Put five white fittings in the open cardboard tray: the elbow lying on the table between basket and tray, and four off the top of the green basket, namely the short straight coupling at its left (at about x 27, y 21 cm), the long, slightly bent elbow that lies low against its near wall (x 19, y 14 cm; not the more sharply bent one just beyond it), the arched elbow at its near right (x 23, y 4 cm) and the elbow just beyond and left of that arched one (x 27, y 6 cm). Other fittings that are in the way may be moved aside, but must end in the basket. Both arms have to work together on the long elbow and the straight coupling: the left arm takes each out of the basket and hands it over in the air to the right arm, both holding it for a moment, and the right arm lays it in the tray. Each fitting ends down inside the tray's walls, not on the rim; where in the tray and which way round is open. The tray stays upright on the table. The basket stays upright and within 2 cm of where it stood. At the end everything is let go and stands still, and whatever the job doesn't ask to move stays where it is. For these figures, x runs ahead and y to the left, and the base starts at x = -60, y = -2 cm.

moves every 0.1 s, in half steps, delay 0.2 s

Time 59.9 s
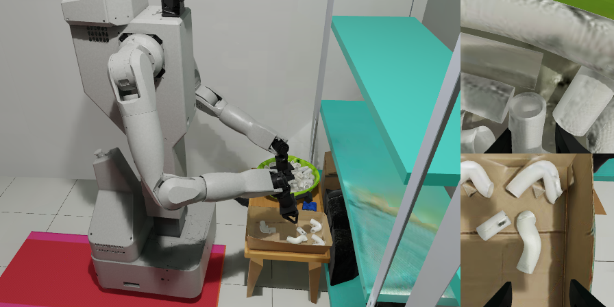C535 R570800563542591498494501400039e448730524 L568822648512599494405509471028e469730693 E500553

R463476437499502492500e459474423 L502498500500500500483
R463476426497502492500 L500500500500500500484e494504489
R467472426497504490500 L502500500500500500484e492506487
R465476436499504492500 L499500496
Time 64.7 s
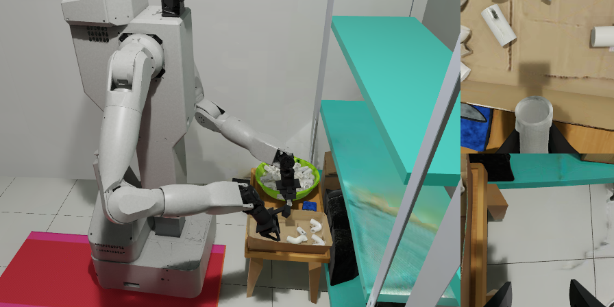C535 R548784523557582492487499401039e419713489 L568805593511599492401511499018e474732659 E500553

L500552470
L502564486
L501564496
L502562500
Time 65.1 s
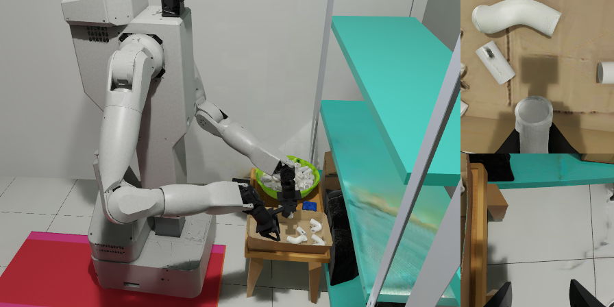C535 R548784523557582492487499401039e419713489 L569814586512599491401512502018e476730650 E500553

L506566497
L505556493
L503540492e531482479
L505530493e530482486
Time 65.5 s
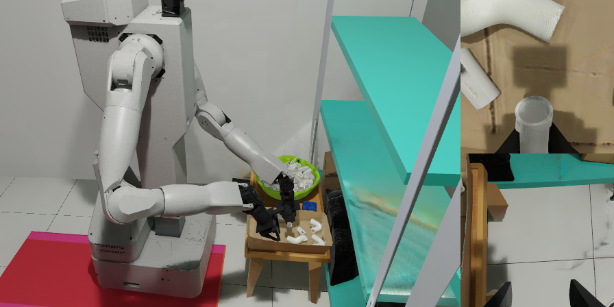C535 R548784523557582492487499401039e419713489 L568829587512599492401512502018e479728644 E500553

L512512502500502500522
L515500506500500498522
L508496503500500498519
L505498503
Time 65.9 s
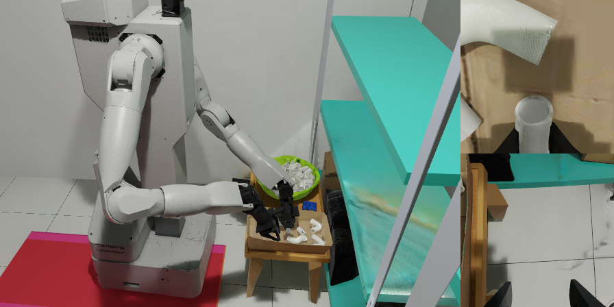C535 R548784523557582492486499401039e419713489 L568834585511599491401511502027e483725640 E500553

L504498501
L504498501
hold
L502472502
L500448502
L505414509
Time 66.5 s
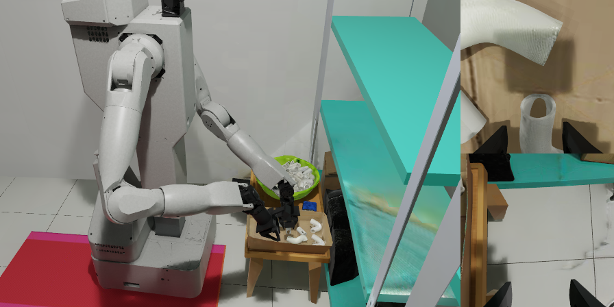C535 R548784523557582492486499401039e419713489 L569833584511599491401511502037e483726641 E500553

L501400518
L500392526
L502390528
L494412545498490498500
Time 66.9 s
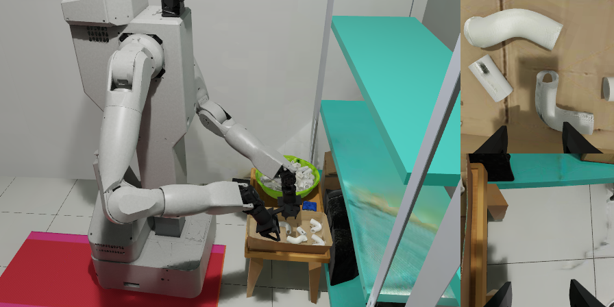C535 R548784523557582492486499401039e419713489 L569815584511599490401511502037e479729651 E500553

L487436563495480497500
L471474577494472501500
L461500582492470503500
L464508562494478503500e428522520
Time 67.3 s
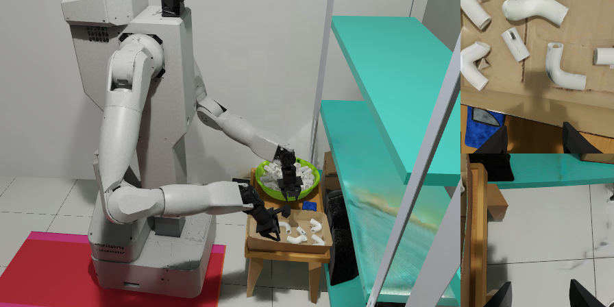C535 R548784523557582492486499401039e419713489 L569797592515598488401514493037e475732663 E500553

L464506558494478501500e422520507
L464500556492476499500
L462498542490478501500
L463504552492478503500e424512493
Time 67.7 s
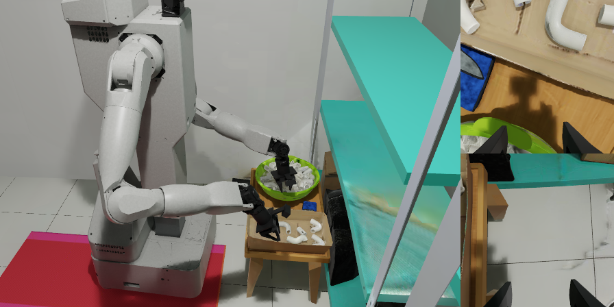C535 R548784523557582492486499401039e419713489 L564797608516598487404513474037e462736669 E500553

L466500561492474501500e419512481
L470502557492476499500
L455504541490480501500
L460500548488476502500e427504468
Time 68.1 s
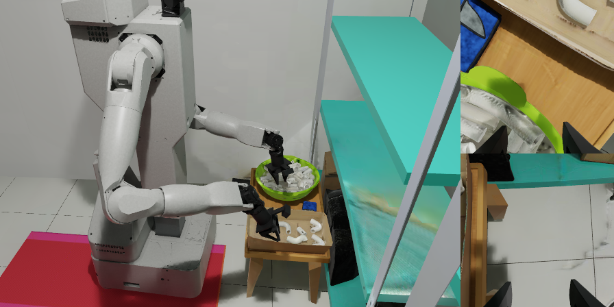C535 R548784523557582492486499401039e419713489 L560796621520597485410512458037e449738669 E500553

L472498557492476501500e433502457
L467502549492476501500
L461498538488476502500
L468496543490478501500
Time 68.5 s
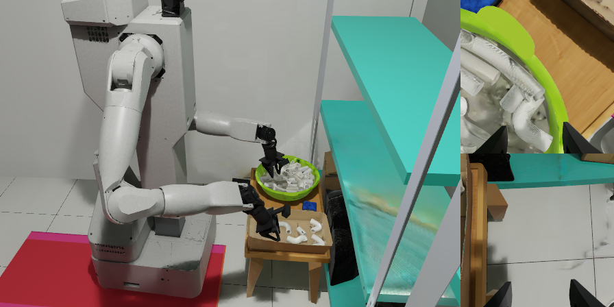C535 R548784523557582492486499401039e419713489 L555796633523596483418509443037e437739665 E500553

L470502559494474501500e452494462
L470502561492472499500e453492454
L473502540490476499500
L486526512492488501500
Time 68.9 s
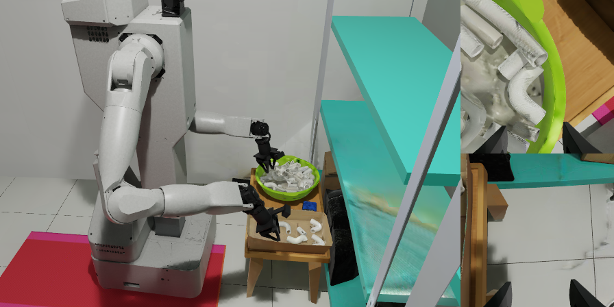C535 R548784523557582492486499401039e419713489 L550795644526595481429505429037e428738662 E500553

L504540512496492501500
L512538510496494501500
L513528504
L514524496
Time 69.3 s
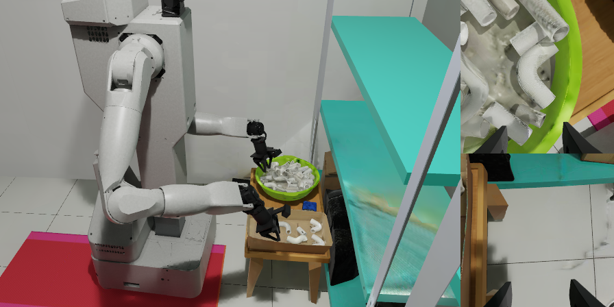C535 R548784523557582492486499401039e419713489 L547800649527594480436502423037e424737656 E500553

L513520494
L511518494
L510514497
L510512497
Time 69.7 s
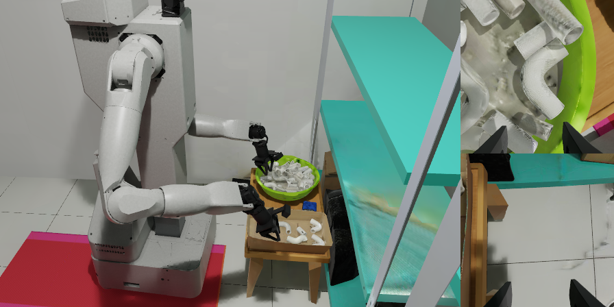C535 R548784523557582492486499401039e419713489 L549805649527594479437501423037e427738655 E500553

L510512497
L510512497e510502511
L508510497e508502515
L502506498
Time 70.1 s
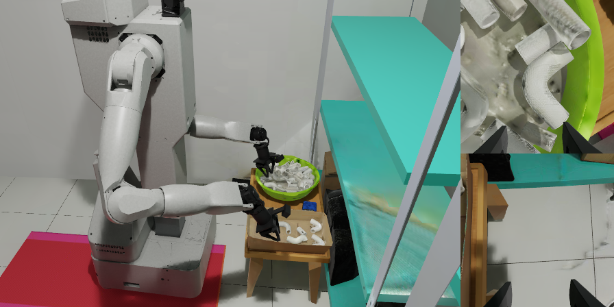C535 R548784523557582492486499401039e419713489 L551808649528594479437501422037e429738654 E500553

L503502506
L503500506
L503498504
hold
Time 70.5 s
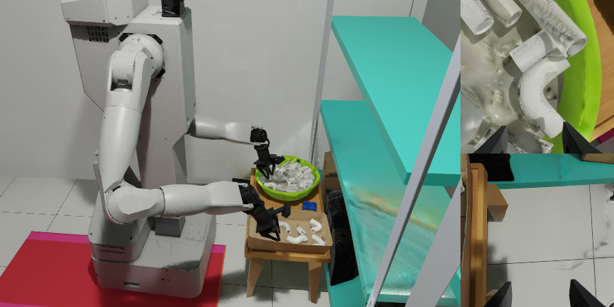C535 R548784523557582492486499401039e419713489 L551809647528594478436501423037e430738656 E500553

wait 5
L507512495510508511505
L514524488519516521505
L527526488521520521500
L536522495519516518500
L523532503512508510500e550498485
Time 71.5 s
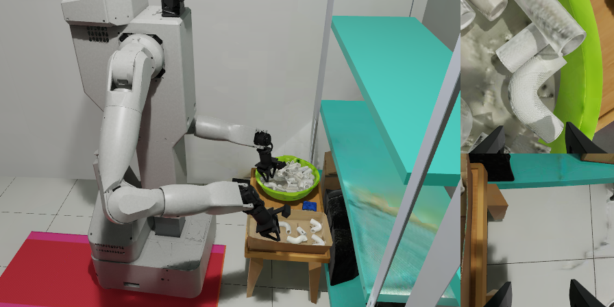C535 R548784523557582492487499401039e419713489 L552813645517597484432500427041e436738658 E500553

L515538506505502503500e528496468
L501538494
L491540477
L487530482498502502460
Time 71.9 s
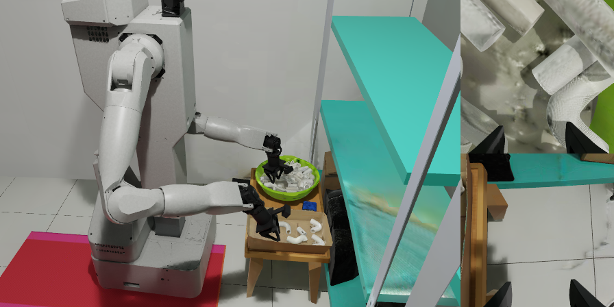C535 R548784523557582492486499401039e419713489 L559817649513599492429504430041e446738659 E500553

L480526489499502504460
L475524497503502504473
L470528500503502506494e489500492
L472520500
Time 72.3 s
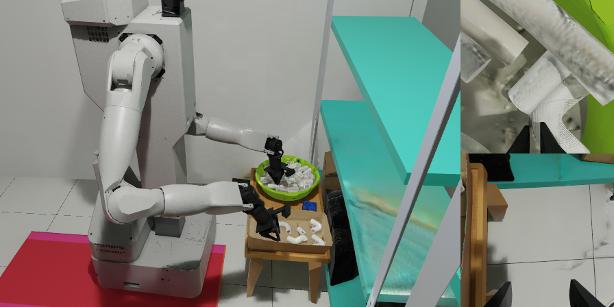C535 R548784523557582492486499401039e419713489 L560818645513599489428502431004e448738657 E500553

L476518499
L481512493
L492502499
L495496509
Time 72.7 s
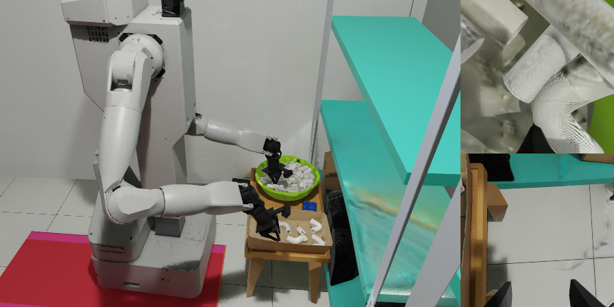C535 R548784523557582492486499401039e419713489 L558821647512599491428502431000e447738657 E500553

L498480514
L500468512
L500452514
L500444512
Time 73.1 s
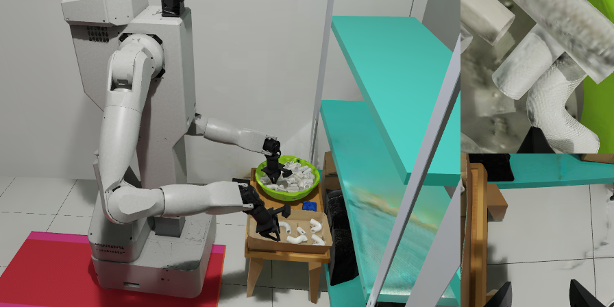C535 R548784523557582492486499401039e419713489 L557819647510599489428500431000e446738657 E500553

L499428508e484500500
L499414508e485500496
L501444504
L499480492
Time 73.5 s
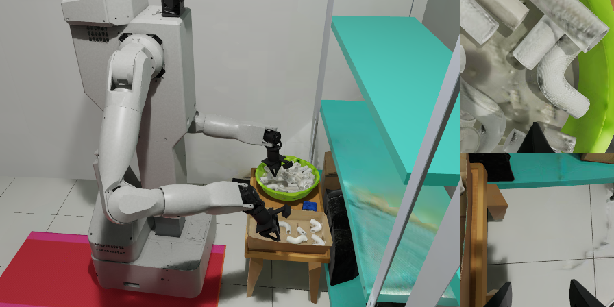C535 R548784523557582492486499401039e419713489 L557807650510599491427501431000e444738660 E500553

L493504497
L494504499
L496502499
hold
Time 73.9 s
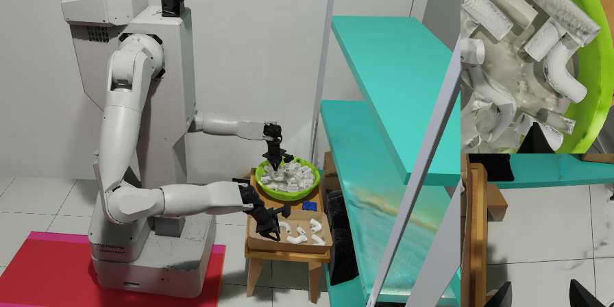C535 R548784523557582492486499401039e419713489 L557801650511599491428502431000e443738660 E500553

hold
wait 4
L500500498500516500500
L497502496502532498500
L498502498502540498500e500500526
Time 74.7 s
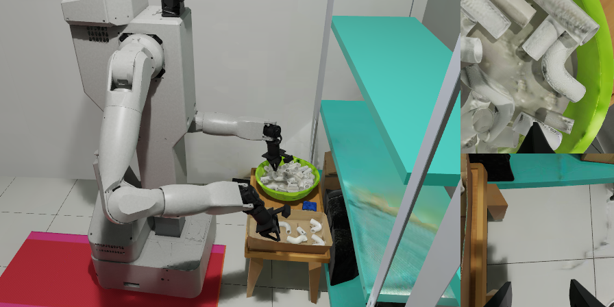C535 R548784523557582492486499401039e419713489 L557801649511599491427502432000e443738660 E500553

L498500512503538495500e500500530
L498500512503536495500
L495502507504538497500
L497502505502538498500
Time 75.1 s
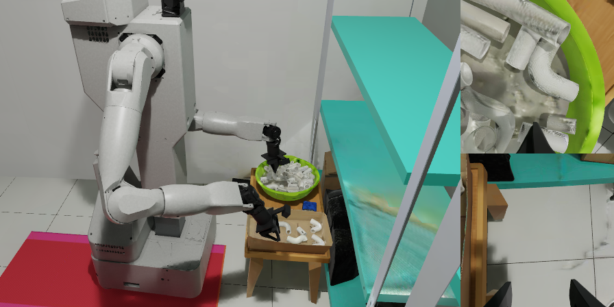C535 R548784523557582492486499401039e419713489 L556802647510599488412504454000e443739664 E500553

L501500508502538498500
L499498508502538498500
L499500508504540497500
L503498508503540495538
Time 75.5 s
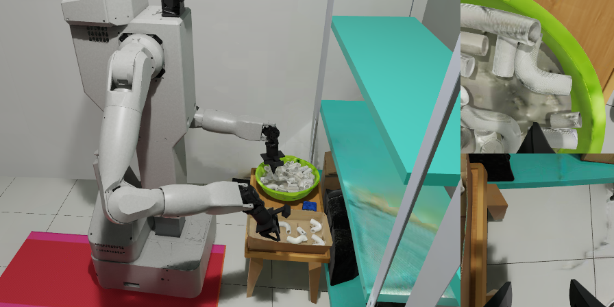C535 R548784523557582492486499401039e419713489 L554803646508599486402505479000e444738672 E500553

L505496507503538495538
L503496508501538496530
L503498506501538496510e518490552
L501498508503538495500e520488552
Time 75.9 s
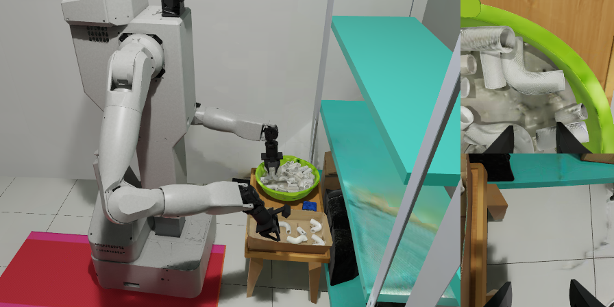C535 R548784523557582492486499401039e419713489 L553803645506599485401508507033e445737679 E500553

L504498514503538495500
L508496511503538495500
L507496507503538495500
L505496503501540496500
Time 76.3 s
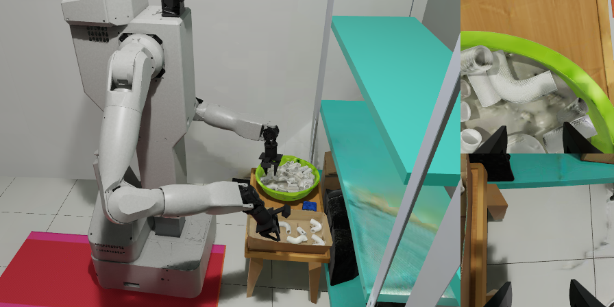C535 R548784523557582492486499401039e419713489 L552804645503599485407509534038e448736687 E500553

L503498506501538496500
L505498509503538495500
L505498507503538495500
L505496505501538496500
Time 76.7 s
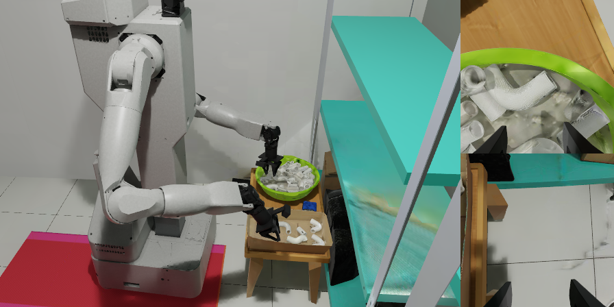C535 R548784523557582492486499401039e419713489 L551804644501599485420510559038e451734693 E500553

L507496507501538496500
L505496507503538495500
L505496507503538495500
L507496507501538496500e530480538
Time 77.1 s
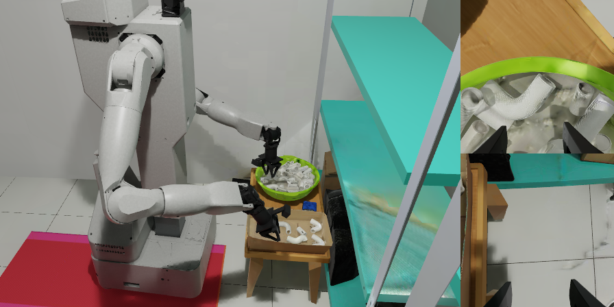C535 R548784523557582492486499401039e419713489 L550804644499599485439511579038e454732698 E500553

L507496509501538496500e534476542
L510496515503538495500
L512496512503538495500
L511496508503538493500
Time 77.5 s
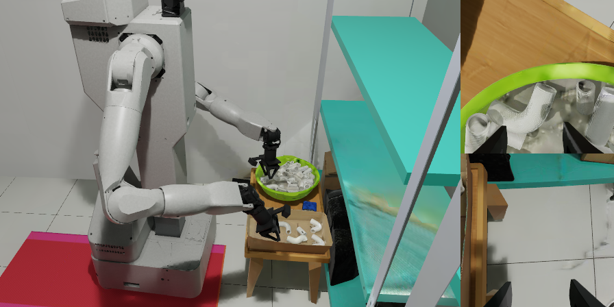C535 R548784523557582492486499401039e419713489 L549805642497599486464512592038e459729704 E500553

L507498505503538495500e550462549
L505504507503534495500e556458553
L516504516503532495500
L530506526505516493500
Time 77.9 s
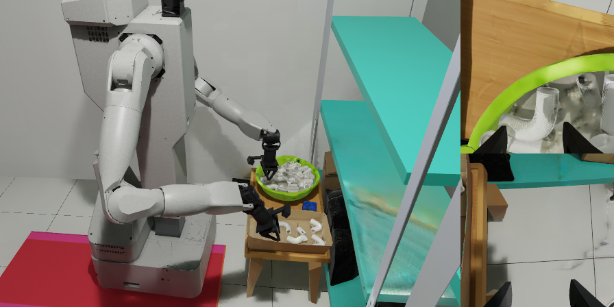C535 R548784523557582492486499401039e419713489 L547807640495599487490513599038e464725709 E500553

L520514511e537476517
L506518501e537474519
L505514505
L524502515
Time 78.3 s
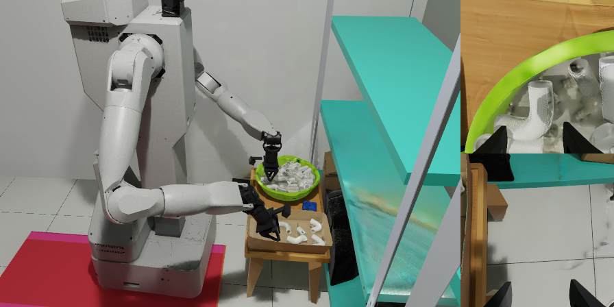C535 R548784523557582492486499401039e419713489 L548810642496599489501511599038e471720714 E500553

L520506513
L509512505e530480510
L507510503e534476513
L515498508
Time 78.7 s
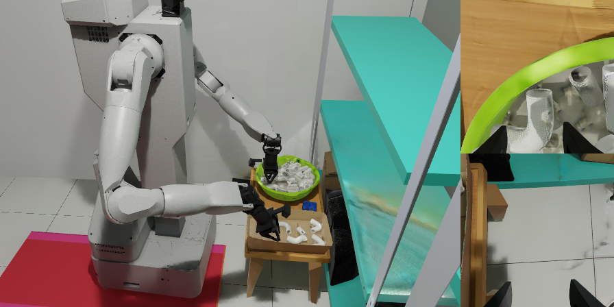C535 R548784523557582492486499401039e419713489 L549812643496599489501511599038e474719715 E500553

L526488512
L516492510
L505498507
L503498506
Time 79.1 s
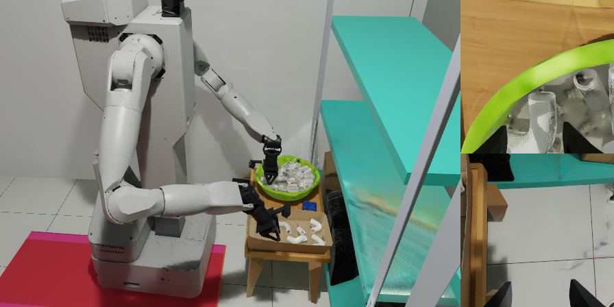C535 R548784523557582492486499401039e419713489 L550813642496599489501511599038e478717716 E500553

L503498504
L503498504
hold
hold
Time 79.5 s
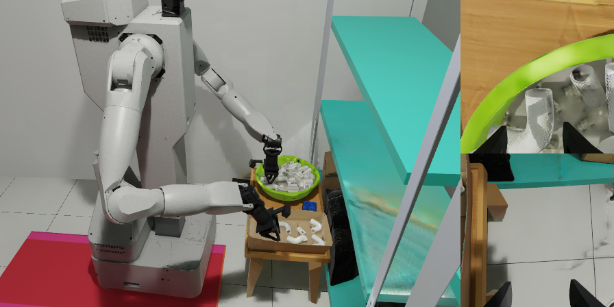C535 R548784523557582492486499401039e419713489 L550813643497599489501511599038e478716716 E500553

L504504501
L507510503
L507512503
L508512501e524486501
L510510499e531482502
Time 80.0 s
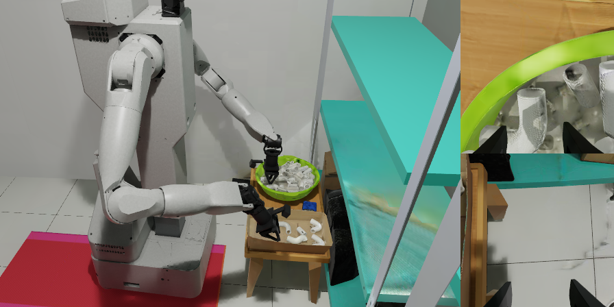C535 R548784523557582492486499401039e419713489 L551814645497599490500510599038e479716716 E500553

L518502499
L523502503
L512510500
L504512497e520492495
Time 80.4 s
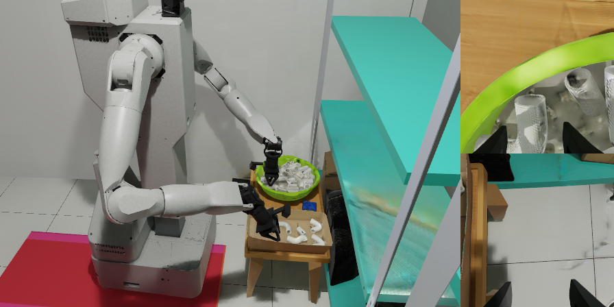C535 R548784523557582492486499401039e419713489 L552817644497599490501510599038e482714716 E500553

L501514496e522490497
L503512493
L502516498
L500500500
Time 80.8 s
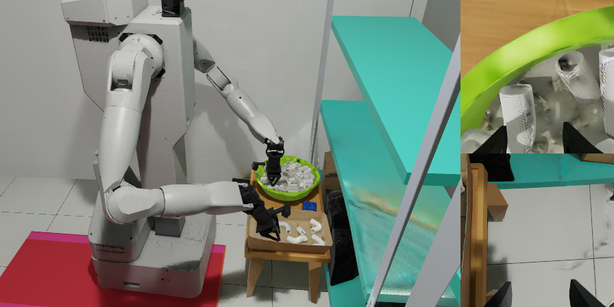C535 R548784523557582492487499401039e419713489 L554818645498599489501511599038e485713716 E500553

L500500500
hold
L497502496
hold
L495502497
L493500491
L492502489
L492506487
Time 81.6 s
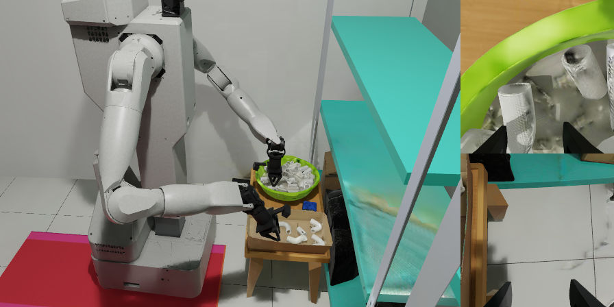C535 R548784523557582492487499401039e419713489 L555818645497599489501511599038e486713715 E500553

L492512487e514492498
L492518489e516492496
L497512496
L504506501
